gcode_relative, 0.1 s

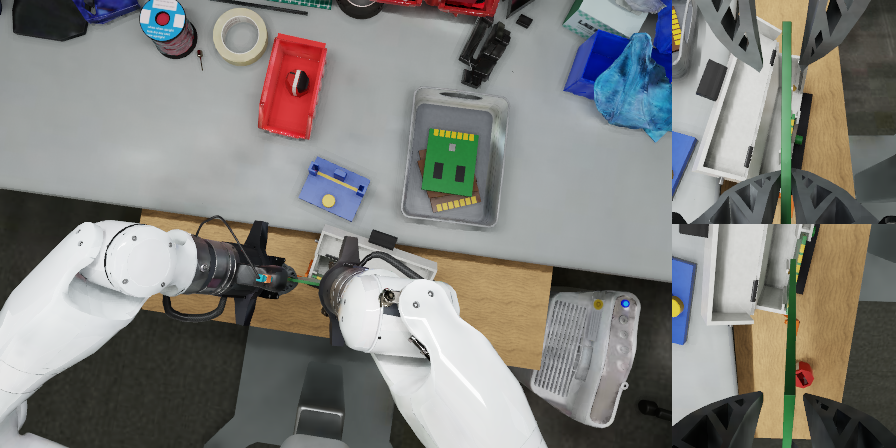R 368 24 234, 0 26 -97, -100 1 0, 19. L 366 87 211, -2 -58 -82, -100 1 2, 5. Camera 419 25 1004, 6 1 -100, 15 -99 0

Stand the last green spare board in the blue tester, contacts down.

T1 G91 G1 X0.5 Y0.6 Z0.3 A0.1 B-0.1 C-0.1 S0.0
T2 G91 G1 X0.1 Y0.1 Z0.3 A0.0 B0.0 C0.0 S0.0
